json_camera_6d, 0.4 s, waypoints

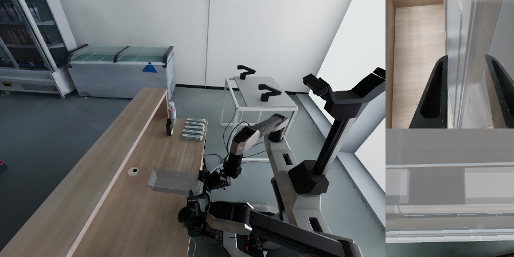R 21 327 950, -81 37 45, 15 -61 77, 103. L -9 325 863, -9 -49 87, 0 87 50, 23. Camera 864, 0 -78 -62
{"right": {"position": [0.021, 0.327, 0.950], "rotation": [-0.559, -0.699, -0.446, 0.151, -0.615, 0.774], "gripper": 0.103}, "left": {"position": [-0.009, 0.325, 0.863], "rotation": [0.995, -0.051, 0.080, 0.004, 0.869, 0.495], "gripper": 0.023}}

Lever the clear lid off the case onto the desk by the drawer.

{"right": {"position": [0.021, 0.326, 0.948], "rotation": [-0.553, -0.704, -0.444, 0.155, -0.611, 0.776], "gripper": 0.070}, "left": {"position": [-0.009, 0.320, 0.869], "rotation": [0.996, -0.057, 0.074, 0.014, 0.871, 0.492], "gripper": 0.018}}
